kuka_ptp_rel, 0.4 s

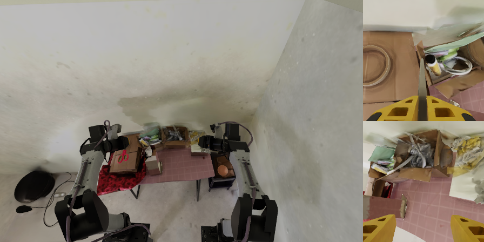R joints -3 83 70 -37 -40 8, 376 -138 222, 51 63 -58, 27 -76 -59, 51. L joints 20 82 68 -37 28 1, 379 284 205, 69 -24 -69, 1 -94 34, 6. Camera -78 -51 879, 67 4 -74, 4 -100 -2

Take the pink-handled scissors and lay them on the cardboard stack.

R: PTP_REL {A1 0.23, A2 5.76, A3 2.12, A4 1.15, A5 10.93, A6 -20.30}
R: GRIP(62.4)
L: PTP_REL {A1 -1.84, A2 6.42, A3 -8.21, A4 15.91, A5 -2.12, A6 2.80}
L: GRIP(0.0)
